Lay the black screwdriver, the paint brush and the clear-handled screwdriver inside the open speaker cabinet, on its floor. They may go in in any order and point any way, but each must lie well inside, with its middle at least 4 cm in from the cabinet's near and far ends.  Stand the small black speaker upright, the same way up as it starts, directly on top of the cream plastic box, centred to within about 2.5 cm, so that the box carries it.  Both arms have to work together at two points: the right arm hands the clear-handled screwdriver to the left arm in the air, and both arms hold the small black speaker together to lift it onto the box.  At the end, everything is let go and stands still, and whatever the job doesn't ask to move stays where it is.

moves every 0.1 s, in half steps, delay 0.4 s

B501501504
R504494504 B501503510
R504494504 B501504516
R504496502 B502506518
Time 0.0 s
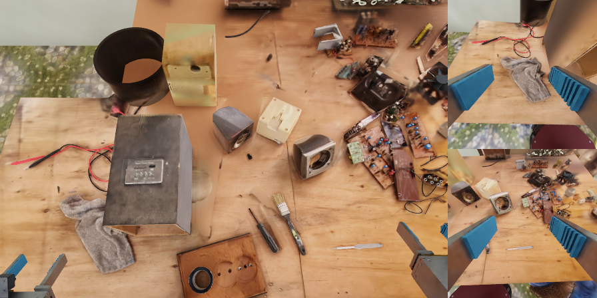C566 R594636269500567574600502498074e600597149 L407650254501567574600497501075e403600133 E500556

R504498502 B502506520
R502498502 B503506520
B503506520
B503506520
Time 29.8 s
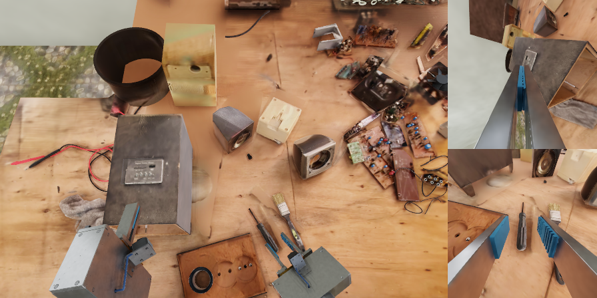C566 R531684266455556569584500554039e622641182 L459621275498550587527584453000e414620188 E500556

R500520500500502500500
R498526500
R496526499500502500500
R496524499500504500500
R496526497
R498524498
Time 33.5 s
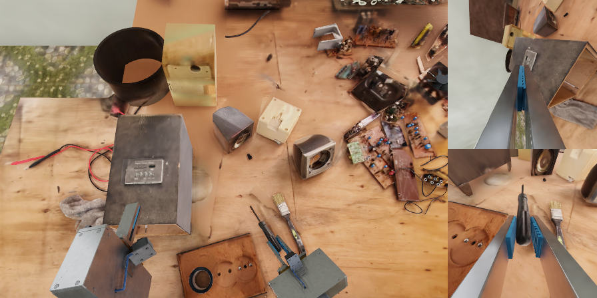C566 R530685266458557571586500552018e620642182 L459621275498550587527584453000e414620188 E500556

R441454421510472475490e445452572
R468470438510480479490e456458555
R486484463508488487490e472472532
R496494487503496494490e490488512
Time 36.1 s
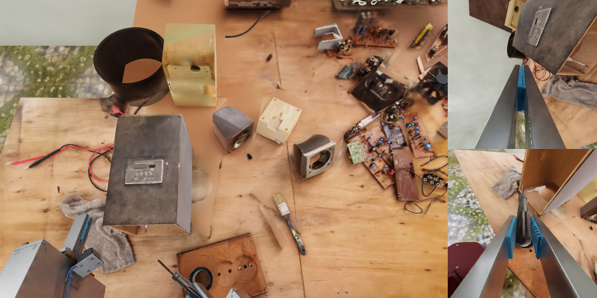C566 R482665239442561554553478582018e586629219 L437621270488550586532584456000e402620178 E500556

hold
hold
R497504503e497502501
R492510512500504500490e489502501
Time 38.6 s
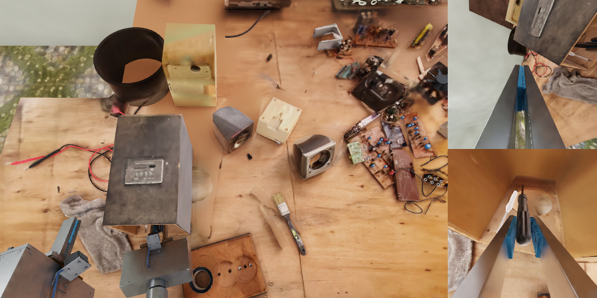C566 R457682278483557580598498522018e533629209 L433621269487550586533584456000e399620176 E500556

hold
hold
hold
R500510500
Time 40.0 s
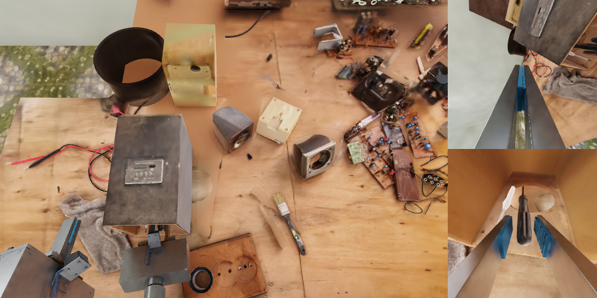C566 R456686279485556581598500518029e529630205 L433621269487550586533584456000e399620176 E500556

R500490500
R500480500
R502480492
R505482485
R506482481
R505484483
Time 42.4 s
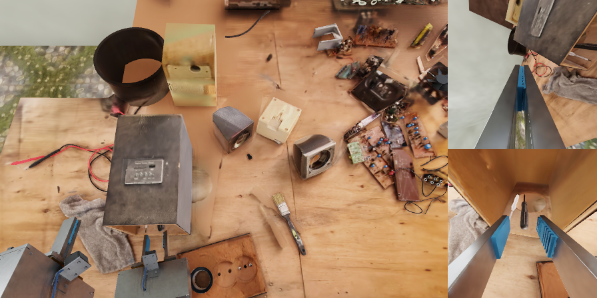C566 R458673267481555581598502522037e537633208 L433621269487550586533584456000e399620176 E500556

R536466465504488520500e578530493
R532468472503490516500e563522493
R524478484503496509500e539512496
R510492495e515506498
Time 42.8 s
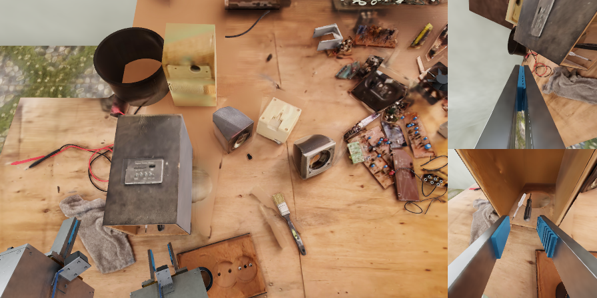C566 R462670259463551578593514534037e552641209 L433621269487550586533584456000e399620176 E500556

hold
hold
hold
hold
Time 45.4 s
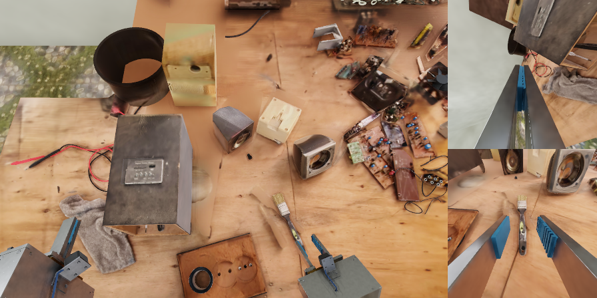C566 R550684267470556577593501536037e631616194 L433621269487550586533584456000e399620176 E500556

R499522502
R498526499
R496524499
R496524499501498498500
R497526501
R498524499
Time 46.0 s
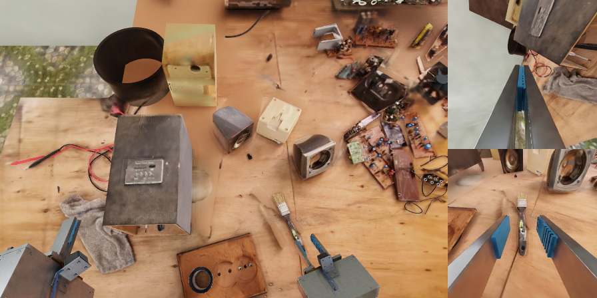C566 R550686267470556577593501535037e630617194 L433621269487550586533584456000e399620176 E500556

R498520499
R500520500
R498520499
R499520497
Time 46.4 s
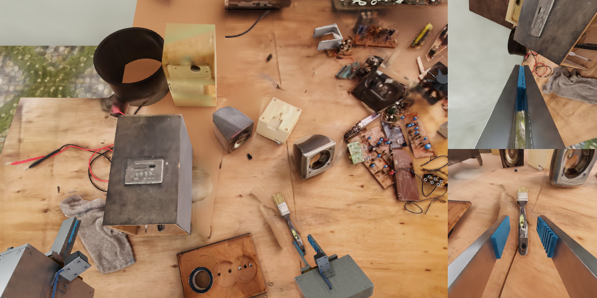C566 R550691267470556577593500536037e629619194 L433621269487550586533584456000e399620176 E500556

R498520499
R500512500
R500504500
R500502500500500500463
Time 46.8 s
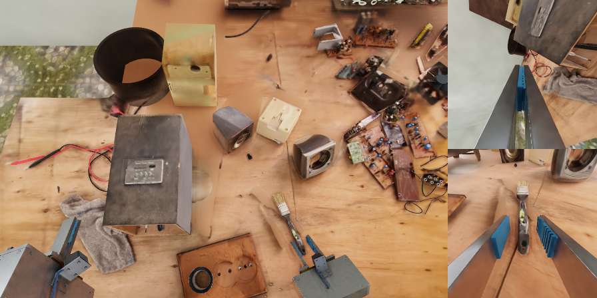C566 R550695267470556577593500536037e628621195 L433621269487550586533584456000e399620176 E500556

R501502498500500500463
R501502498500500500484
R500502500500500500484
R500502500500500500484
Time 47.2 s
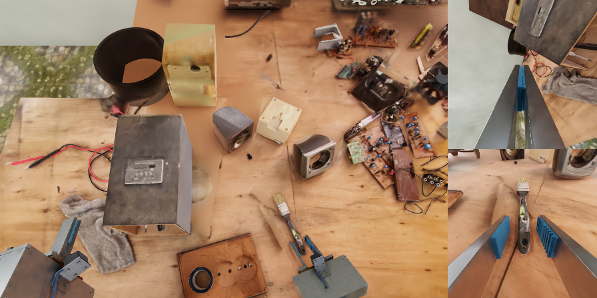C566 R550697267470556577593500536037e627622195 L433621269487550586533584456000e399620176 E500556

R500488500
R500476500
R500474500
R502472501
R501472503
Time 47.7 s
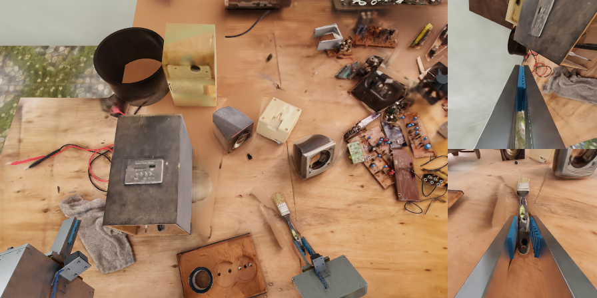C566 R550697267470556577593500537017e627622195 L433621269487550586533584456000e399620176 E500556

R501472503
R500474500
R502472501
R501484503
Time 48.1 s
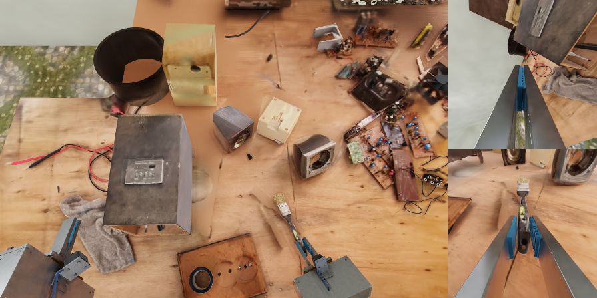C566 R549692266469556577593500537017e629620194 L433621269487550586533584456000e399620176 E500556

hold
hold
hold
hold
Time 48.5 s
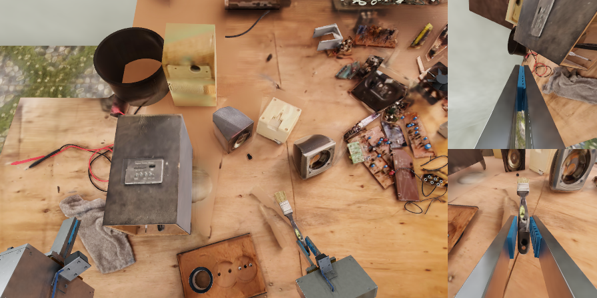C566 R549686266469556577593500537017e630617194 L433621269487550586533584456000e399620176 E500556

R483502493503496499490e495508503
R443504474508486496490e477530512
R393500447516478497490e455558517
R355486421525472500490e434580517
R338464401530470505490e419590510
R343440392529476513490e413590498
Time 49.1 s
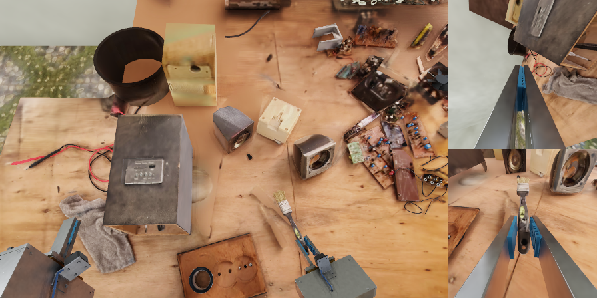C566 R547685266468555577592498539017e628619195 L433621269487550586533584456000e399620176 E500556

R369428396526484519490e416580488
R406430414519490519490e430562484
R447454448513494512490e458536487
R479482479505498506490e483514495
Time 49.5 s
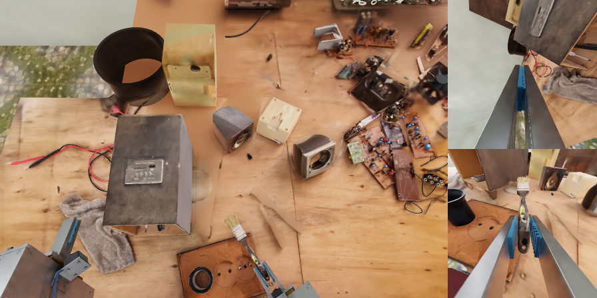C566 R517680248453540579583490555017e616634197 L433621269487550586533584456000e399620176 E500556

R497498497
hold
hold
hold
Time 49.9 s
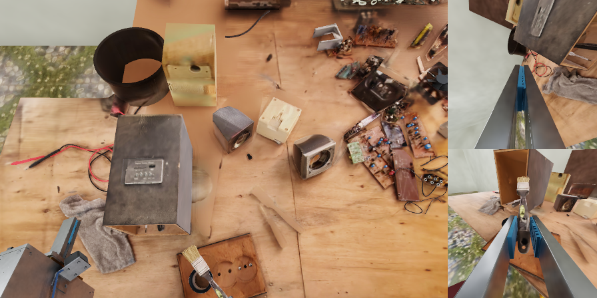C566 R500668234444524579580492560017e603645195 L433621269487550586533584456000e399620176 E500556

R484504503e484506505
R441506515501500503490e441518519
R395500526500500506490e396524532
R372488527500500508490e372518535
R376480520500500508490e378508529
R415482511500500506490e415500517
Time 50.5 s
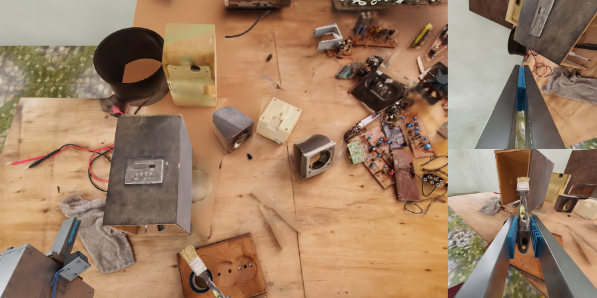C566 R499668233444524579580492559017e602646195 L433621269487550586533584456000e399620176 E500556

R465490504e465500506
R494498500
hold
hold
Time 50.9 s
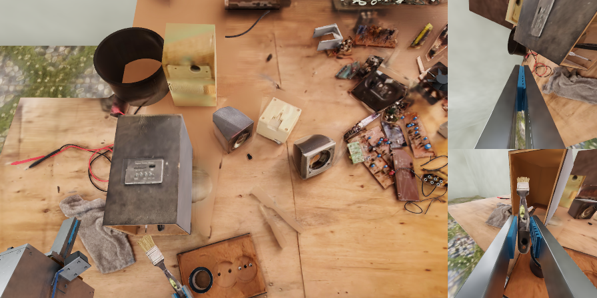C566 R473666239443521579580496559017e577649202 L433621269487550586533584456000e399620176 E500556

hold
R498504508501502498490e493500502
R491516529497506495490e479498506
R485528554494512492490e463492511
R482536576490518491490e446486517
R482538591487524489490e433480519
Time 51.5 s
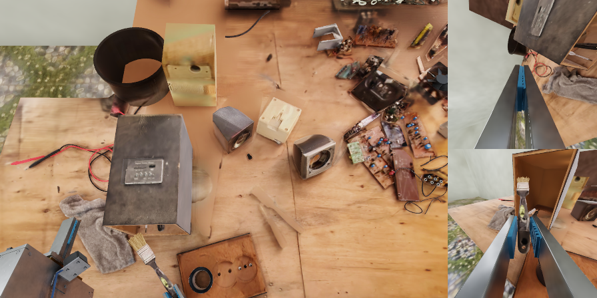C566 R470666239443521579581496559017e573649203 L433621269486550586533584457000e399620176 E500556

R484534598484528491490e425474518
R487528594481530494490e422470515
R492524584477532495490e424466514
R495520570475530498490e427464511
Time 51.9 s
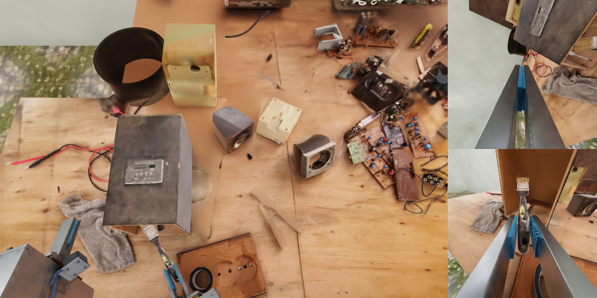C566 R468672253454529584586493550017e565646205 L433621269486550586533584457000e399620176 E500556

R498514552477528501490e439466506
R497510535480524504490e447470502
R496508520484518505490e462476501
R499504510489510503490e479486500
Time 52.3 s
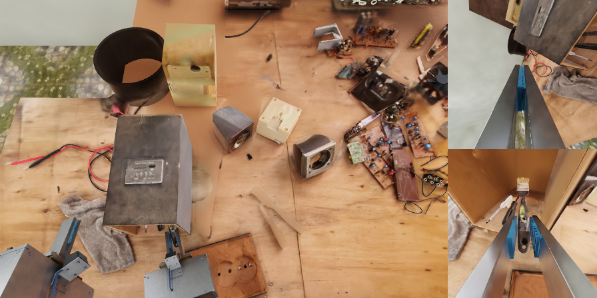C566 R467679272476544587595494530017e549640208 L433621269487550586533584457000e399620176 E500556

R497500503e492496499
hold
hold
hold
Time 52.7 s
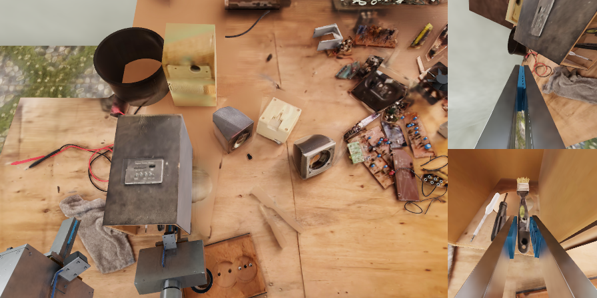C566 R466681279488555583599499515017e539634209 L433621269486550586533584457000e399620176 E500556

hold
R500510500
R500520500
R500524500
R500524500
R500514500500500500514
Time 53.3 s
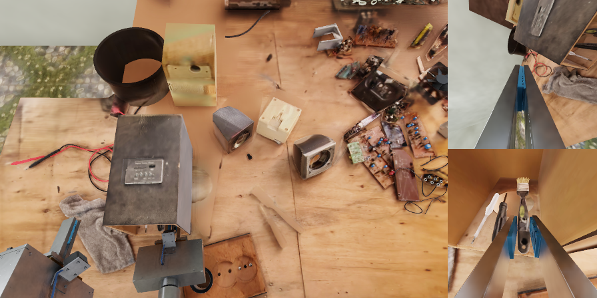C566 R466681279489556582599500514017e538634209 L433621269486550586533584457000e399620176 E500556

R500504500500500500509
hold
hold
hold
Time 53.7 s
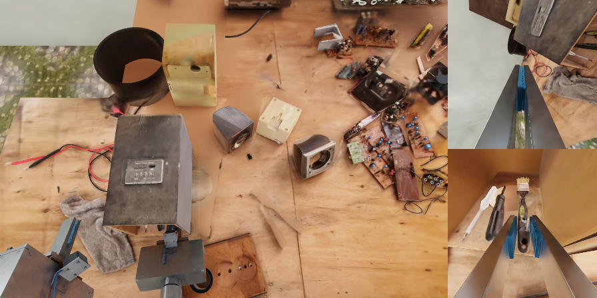C566 R466686279489557582599500514020e538635207 L433621269486550586533584457000e399620176 E500556

hold
hold
R500490500
R500480500
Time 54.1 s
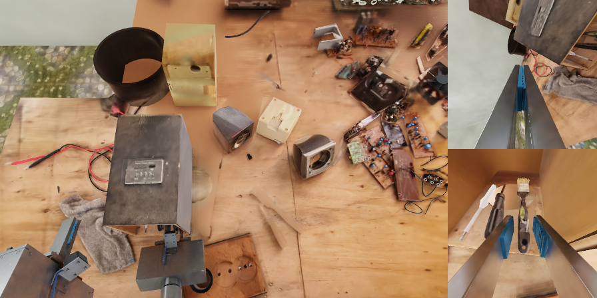C566 R466686279489557582599500514026e538635207 L433621269486550586533584457000e399620176 E500556

R502480492
R503482484
R504484480
R504482480
R504482482
R504482482
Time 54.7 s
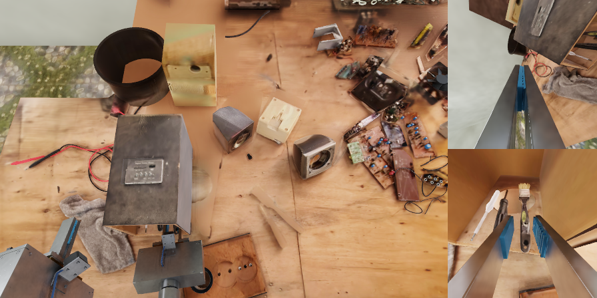C566 R466682278488556582599500514026e538634208 L433621269486550586533584457000e399620176 E500556

R504484480
R504484482
R504482482500500500474
R504482480500500500474
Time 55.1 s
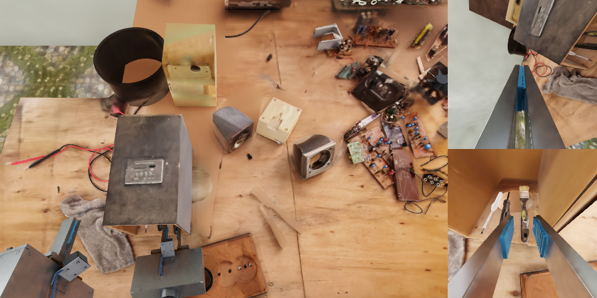C566 R466678274488557582599500514026e539634209 L433621269486550586533584457000e399620176 E500556

R504490489500500500495
hold
hold
hold
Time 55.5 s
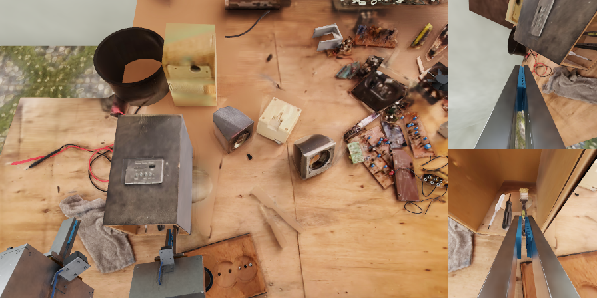C566 R467675270488556582599500514005e540635209 L433621269486550586533584457000e399620176 E500556

hold
R498500493494496500500e503500503
R490492478480486504500e519500512
R480468458465474512500e535500522
R475430448465462518500e544498527
R477396447474454523500e548498526
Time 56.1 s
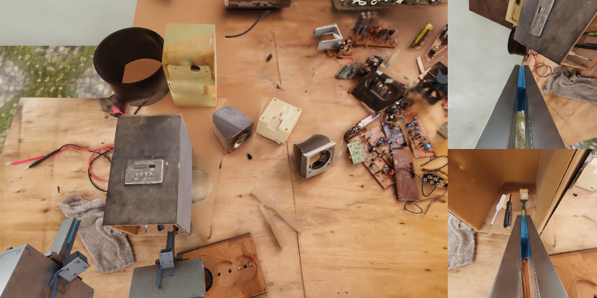C566 R467673268488557581599500515000e541635209 L433621269486550586533584457000e399620176 E500556

R487390456486458525500e544498520
R498420474494474519500e529500513
R501470492498490508500e511500506
hold
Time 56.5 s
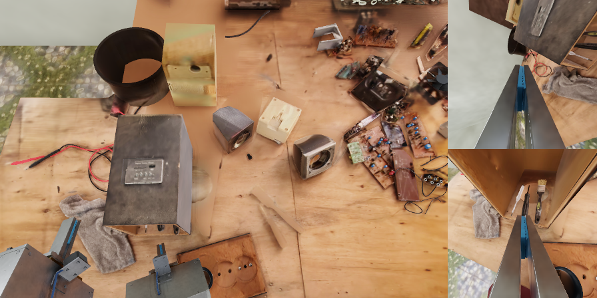C566 R463662259465571561592515536000e547634213 L433621269486550586533584457000e399620176 E500556

hold
hold
hold
R482450509515488505500e503482516
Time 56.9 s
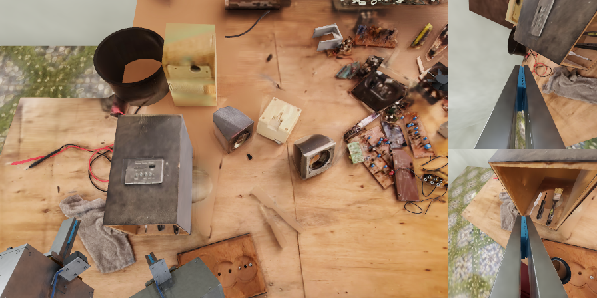C566 R462649255448569551583526549000e553633216 L433621269486550586533584457000e399620176 E500556

R453352523542468513500e513442546
R450330518547466517500e515432551
R479414506524484510500e509466524
R497484501
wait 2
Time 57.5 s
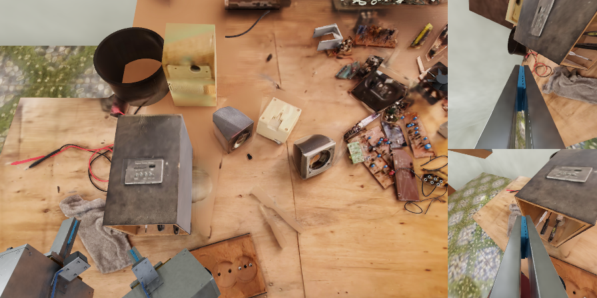C566 R456631257437556554573520565000e554628221 L433621269486550586533584457000e399620176 E500556

hold
L496500507499498502500e499494504
L489498515500496506500e498484508
L486498517501496509500e498482508
L493498508e499490504
hold
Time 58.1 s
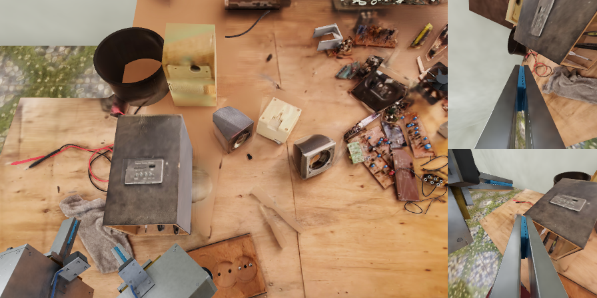C566 R454624257433550555570517570000e555624223 L433621269486550586533584456000e399620176 E500556

hold
hold
hold
B502496500
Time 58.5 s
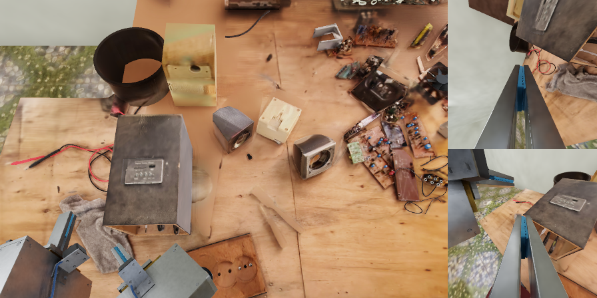C566 R454624257433550555570517570000e555624223 L431620271482549585530585457000e399617178 E500556

B505492499
B507488499
B509485499
B510484499
B510484499
B510484499
B510484499
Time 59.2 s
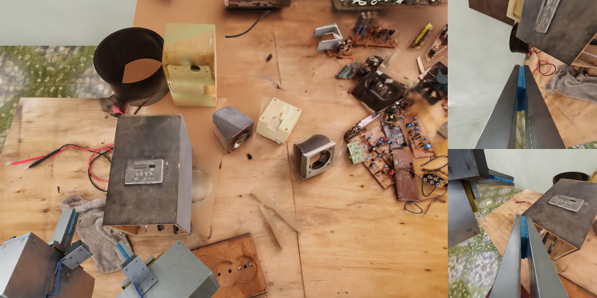C566 R455624259433550555570517570000e557624225 L433620273482549585530585457000e400617179 E500556

B510485499
B510485499
B510485499
B510485499
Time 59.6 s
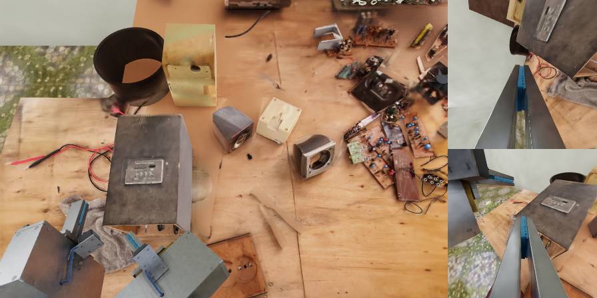C566 R459624263433550555570517569000e560624228 L436620277483549586530585457000e404617183 E500556

B510484499
B510484499
B510484499
B510484499
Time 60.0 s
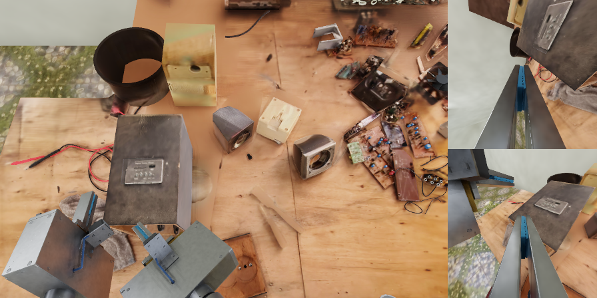C566 R462624267433550555570517569000e563624232 L439620280483549586530585457000e407617187 E500556

B510485499
B510485499
B510485499
B510485499
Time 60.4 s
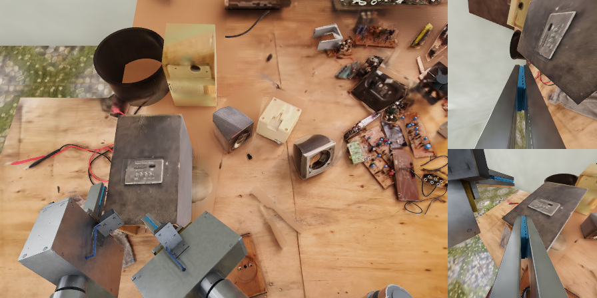C566 R465624271433550555570517569000e567624236 L443620284483549586530585457000e410617191 E500556

B510484499
B510484499
B510484499
B511484499
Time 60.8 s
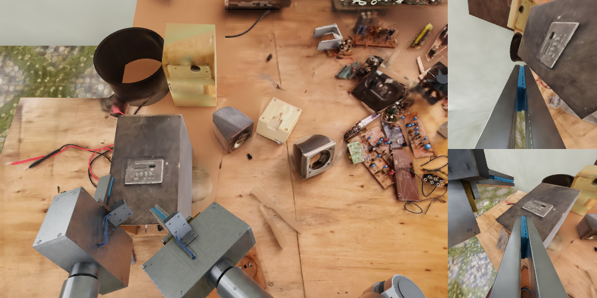C566 R469624274433550555570517569000e570624239 L446620288483549586530585457000e413617195 E500556

B511485499
B510485499
B510485499
B510484499
